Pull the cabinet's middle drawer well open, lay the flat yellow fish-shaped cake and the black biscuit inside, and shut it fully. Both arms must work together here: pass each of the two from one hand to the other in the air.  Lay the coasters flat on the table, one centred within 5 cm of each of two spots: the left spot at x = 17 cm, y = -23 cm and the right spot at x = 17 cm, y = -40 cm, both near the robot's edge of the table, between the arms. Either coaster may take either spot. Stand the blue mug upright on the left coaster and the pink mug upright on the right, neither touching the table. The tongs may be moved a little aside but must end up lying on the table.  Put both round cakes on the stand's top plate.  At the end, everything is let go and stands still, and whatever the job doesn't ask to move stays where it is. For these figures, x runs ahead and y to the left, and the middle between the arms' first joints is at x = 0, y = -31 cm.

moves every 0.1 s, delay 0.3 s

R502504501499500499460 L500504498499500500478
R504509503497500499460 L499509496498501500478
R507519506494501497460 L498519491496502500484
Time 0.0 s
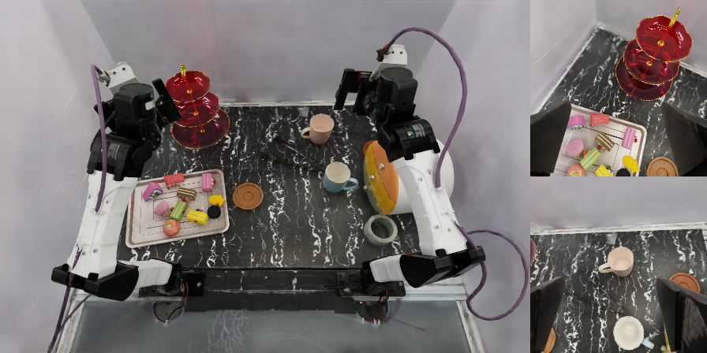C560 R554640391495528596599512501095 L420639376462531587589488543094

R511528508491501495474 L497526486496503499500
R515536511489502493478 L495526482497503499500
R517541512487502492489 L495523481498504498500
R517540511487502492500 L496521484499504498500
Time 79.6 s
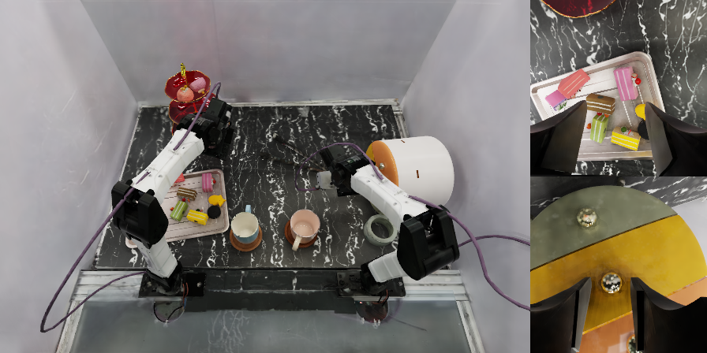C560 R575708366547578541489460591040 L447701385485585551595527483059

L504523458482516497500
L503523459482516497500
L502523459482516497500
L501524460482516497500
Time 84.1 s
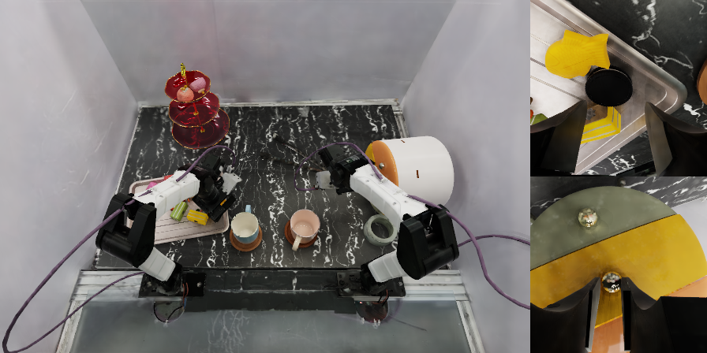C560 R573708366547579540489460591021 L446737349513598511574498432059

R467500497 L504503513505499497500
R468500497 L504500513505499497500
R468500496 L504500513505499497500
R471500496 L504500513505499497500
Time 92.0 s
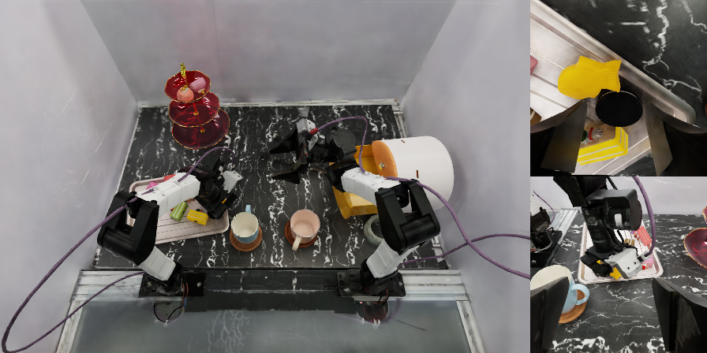C560 R497682365400495493493502600086 L448740353516597518574500433059

hold
R501498501
R501497501
R501497501
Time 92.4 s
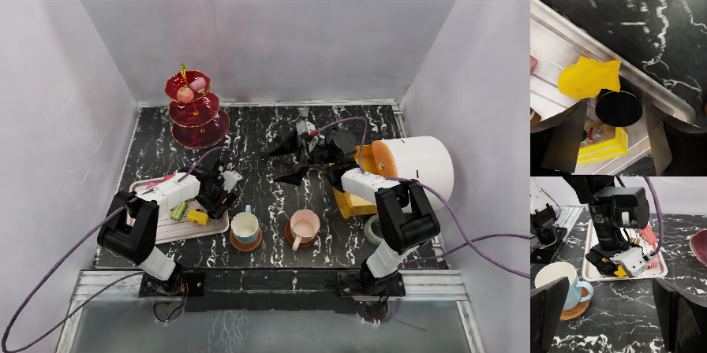C560 R497683364401495491491503600086 L448740353516597518574500433059

R500498501
hold
R500500502
R500500502
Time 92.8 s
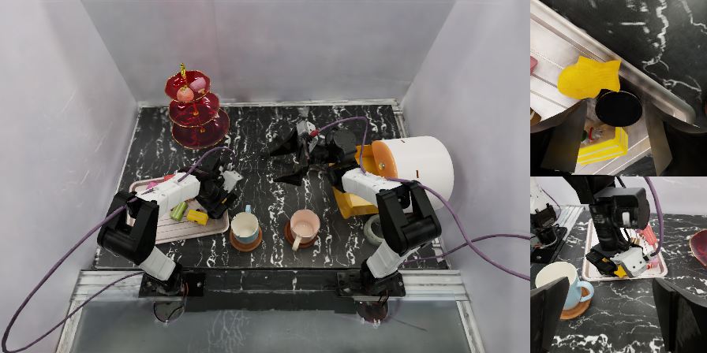C560 R497682364401496491491502600086 L448740353516597518574500433059

R500500502
R500500502 L500500500500500499460
R500500502 L500500501500500499460
L500500501500500500460
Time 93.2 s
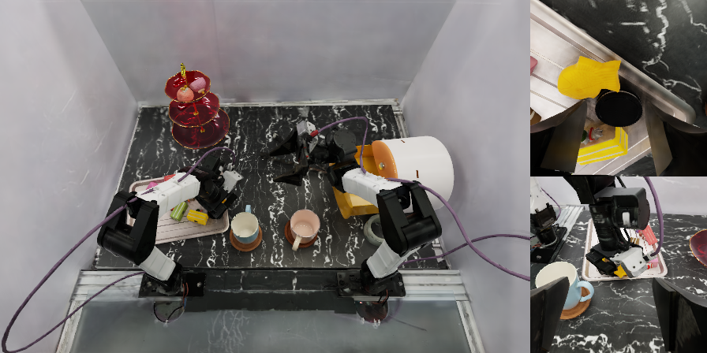C560 R497682364401496491491502600086 L448740353516597518574500433059

L501500501500500500460
L501500501500500500460
L501500501500500500460
L500496500
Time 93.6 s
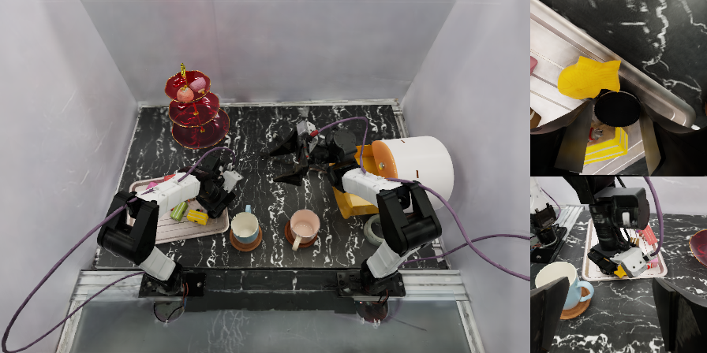C560 R497682364400496491491502600086 L448740353516597518574500433046

L499491499
L499479498
L499468498499499499490
L503458499498497493490
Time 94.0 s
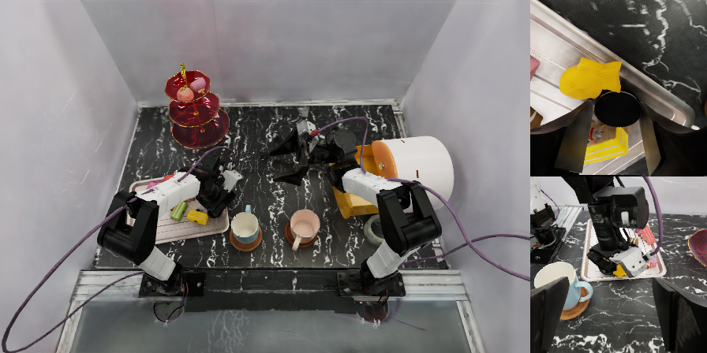C560 R497682364400496492492502600086 L448739354517597518574500433046

L508453499496494487490
L512459497492491481490
L514466494489489478490
L517472492487488475490
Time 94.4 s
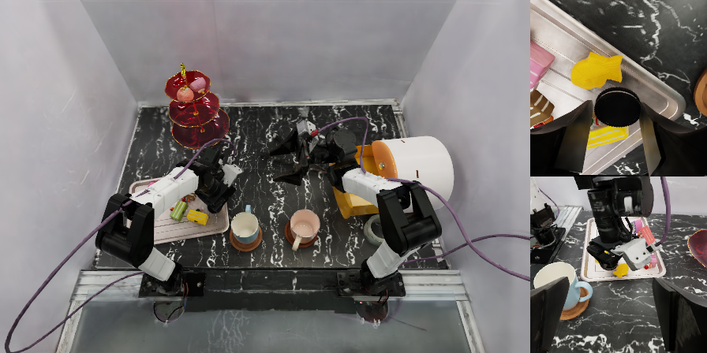C560 R497682364400496492492501600086 L450729356520596519574498433046

L520473492487488473490
L522472495487488472490
L523471497488488471490
L525470499488488471490
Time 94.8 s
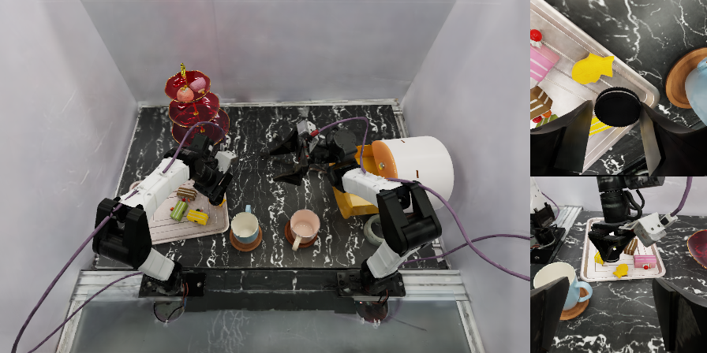C560 R497682364400495492492501600086 L453720357537592515578479441046

L525471499487488470490
L525470500487488470490
L525469502487488469490
L525468504489487469490
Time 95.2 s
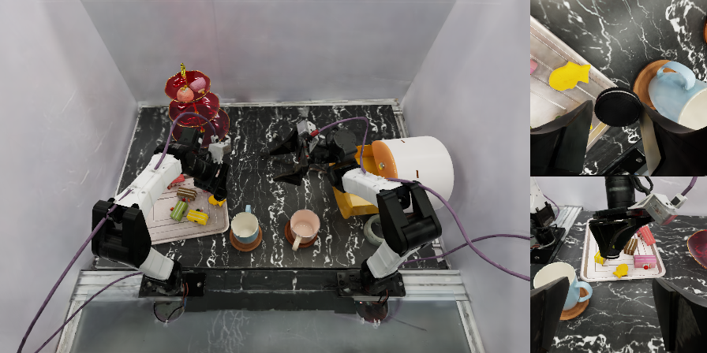C560 R497682365400495492492501600086 L458713358555582514576456452046

L526466507490488469490
L525466507490488469490
L524466505490488468490
L522467503490488468490
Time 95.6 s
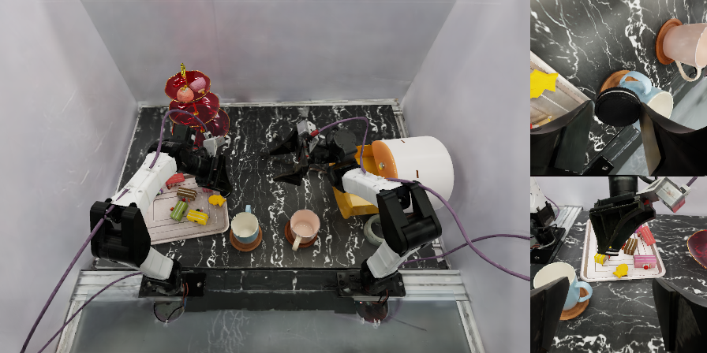C560 R497682365400495492492501600086 L463707358570570513570437465046

L521464503491488468490
L520460505492489468490
L519459507493489468490
L519459507493489469490
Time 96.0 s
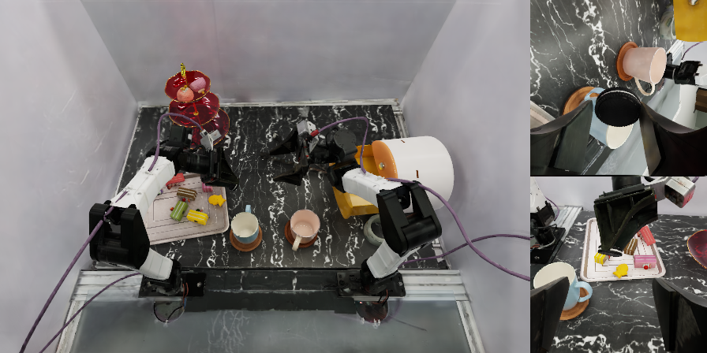C560 R497682365400495492492501600086 L470700360584551518553417483046

L518459507494490469490
L522458506495491470490
L525457505496492471490
L524464502499495478490
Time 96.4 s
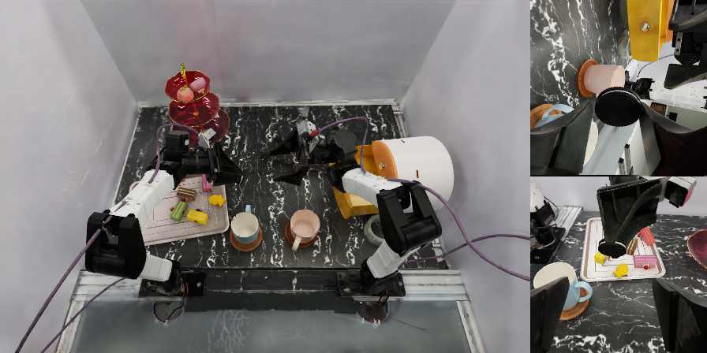C560 R497682365400495492492501600086 L475693363591531528533405498046

L519473503501496485490
L512483504502496491490
L510493503501497495490
L509500503500498497490
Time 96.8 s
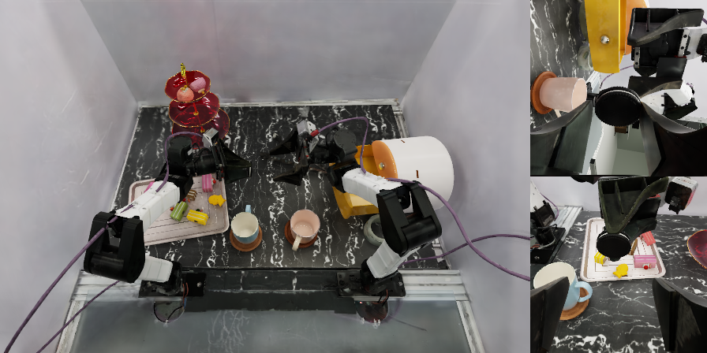C560 R497682365400495492492501600086 L482684364594513531512401503046

L509504502
L509505503
L506503503
L504502502
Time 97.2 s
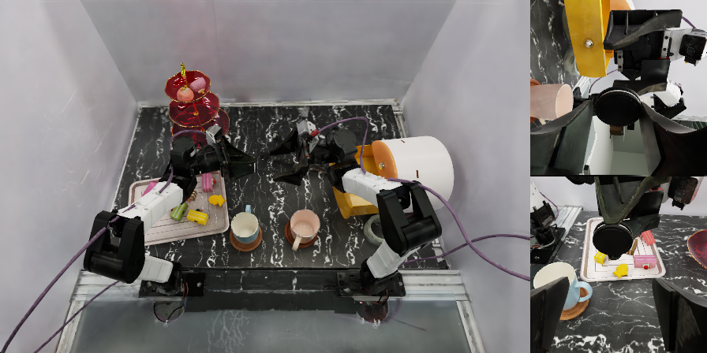C560 R497682365400495492492501600086 L485681364594509532509400502046

L501501502
L501501502
hold
hold
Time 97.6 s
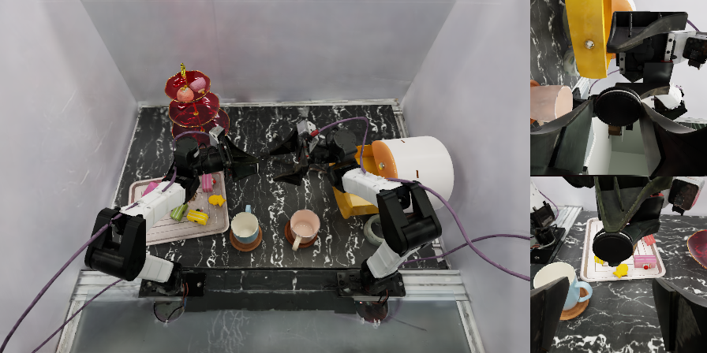C560 R497682365400495492492501600086 L487682365594509532509400503046

hold
L500503500
L500504499
L500504499
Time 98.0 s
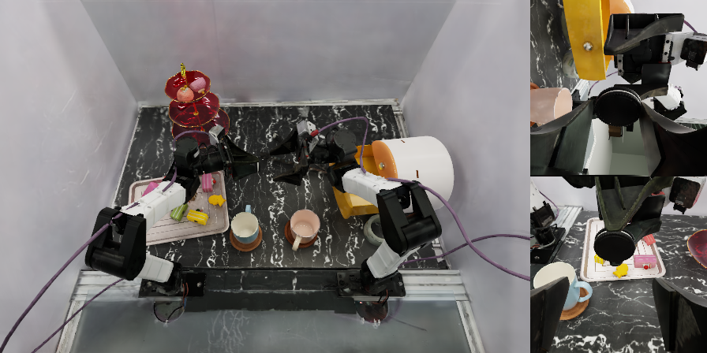C560 R497682365400495492492501600086 L487681365594508533508400502046

L500503499
hold
hold
hold
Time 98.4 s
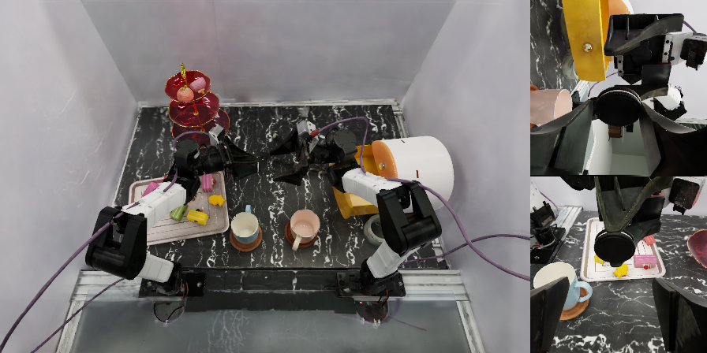C560 R497682365400495492492501600086 L487682365594508533507400502046

hold
R496500500500499500486
R492500500500499500486
R484500500500499500490
R478497499
R477495500
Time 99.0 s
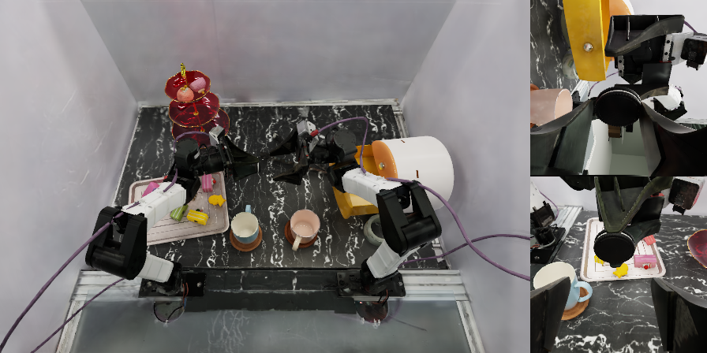C560 R497682365400496492492502600078 L487682365594508533507400502046

R478491502504501501500
R482490504505502502500
R483490504505502502500
R485491504504501502500
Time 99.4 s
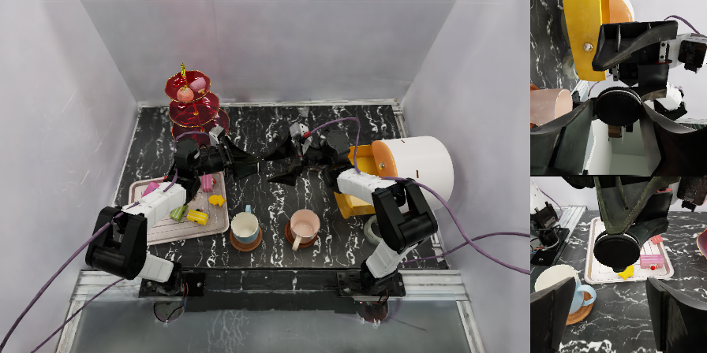C560 R493685363401496490490506599073 L487682365594508533507400502046

R486490504505501501500
R486489504505501501500
R485488502505501501500
R486488502505500502500
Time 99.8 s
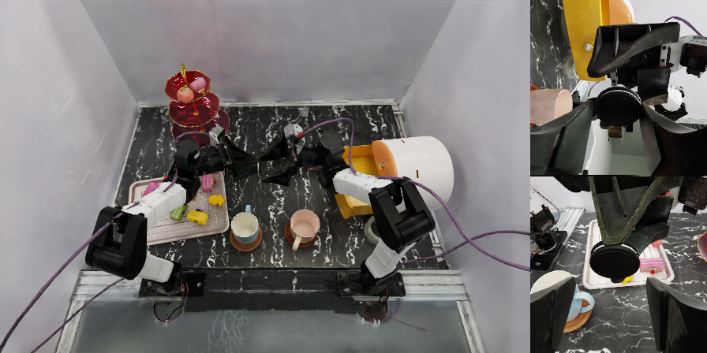C560 R489685364400496491491506599073 L487682365594508533507400502046

R489490502505500502500
R493491503505501502500
R494489503505501502500
R495488502506500502500
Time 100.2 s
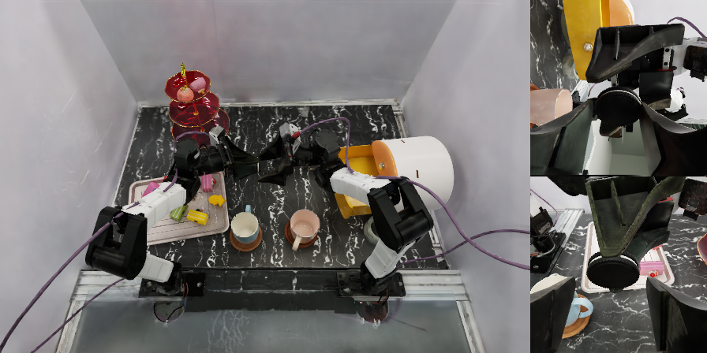C560 R486684364400496491491506599073 L487682365594508533507400502046

R495488501506500502500
R495489501505500501500
R497493500503500501500
R499496500
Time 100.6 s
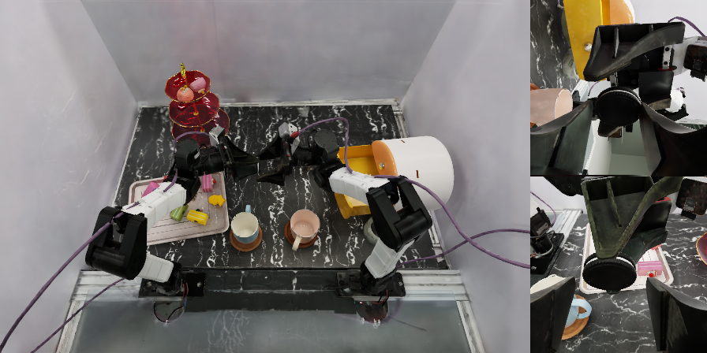C560 R486684364400496492492505600073 L487682365594508533508400503046

R501498500
hold
hold
hold
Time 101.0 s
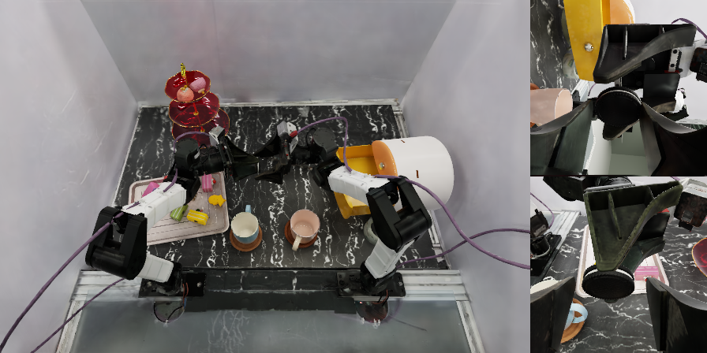C560 R485682364400496492492502600073 L487682365594508533508400503046

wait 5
R500498499
R500498499500500500460
R500499499500500500460
R500499499500500500460
R500498500500500500460
R500498500501500500460
R500499500500500500460
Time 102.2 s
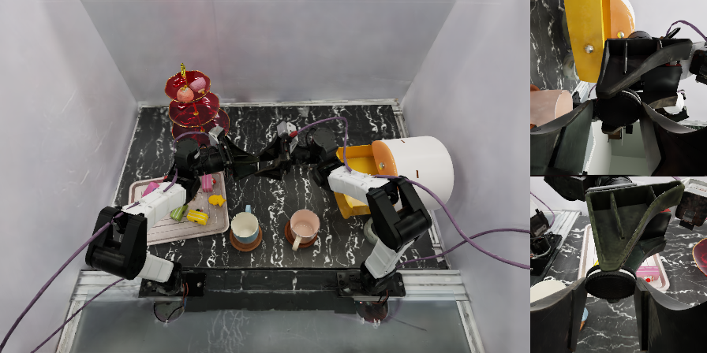C560 R485683364400496492491502600046 L487682366594508534508400503047

hold
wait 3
R500498500 L500500500500500500517
R500498500 L500500500500500500517
R500498500 L500500500500500500516
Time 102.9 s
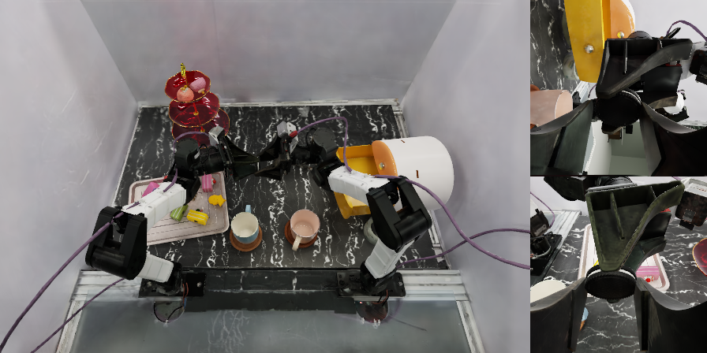C560 R485683364400496492491502600046 L487682366594508534508400503047

R500498500 L499500500
R505500500 L495499499
R510501501 L490499499
R521503501501500499490 L479499498501501501500
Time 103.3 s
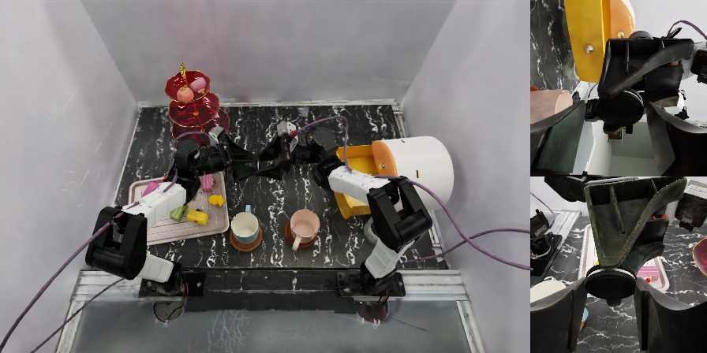C560 R485682364400496492491502600046 L487682366594508534508400503062

R532505500501500497490 L468500497502501502500
R540508496501499490490 L465504497506505507500
R543513490501498484490 L468511494509510512500
R542520486500496479490 L477516492512515515500
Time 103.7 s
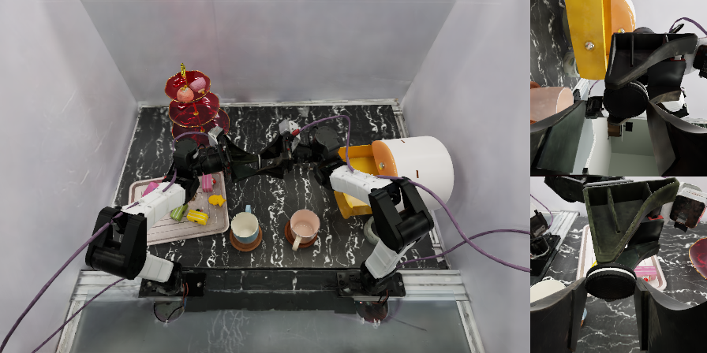C560 R488680366400496494494501600046 L483683365594508533508400502062

R540522486500495476490 L482514494515518517500
R542528485498495475490 L485518495516519518500
R546533482496496472490 L485525495514519519500
R551532479496496471490 L483529492512518519500
